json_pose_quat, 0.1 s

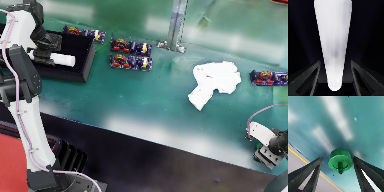R 280 -402 15, -1 1 -100, 88 -48 -1, 71. L 438 441 32, 1 -2 -100, 100 8 1, 72. Camera 62 -32 799, 37 10 -92, 26 -97 0
{"right": {"position": [0.280, -0.402, 0.015], "rotation": [0.006, -0.861, -0.508, 0.004], "gripper": 0.071}, "left": {"position": [0.438, 0.441, 0.032], "rotation": [0.010, 0.678, 0.735, -0.004], "gripper": 0.072}}

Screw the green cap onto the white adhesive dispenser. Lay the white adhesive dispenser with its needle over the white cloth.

{"right": {"position": [0.283, -0.404, 0.014], "rotation": [-0.001, -0.857, -0.516, 0.003], "gripper": 0.070}, "left": {"position": [0.435, 0.441, 0.024], "rotation": [0.002, 0.682, 0.731, -0.008], "gripper": 0.071}}
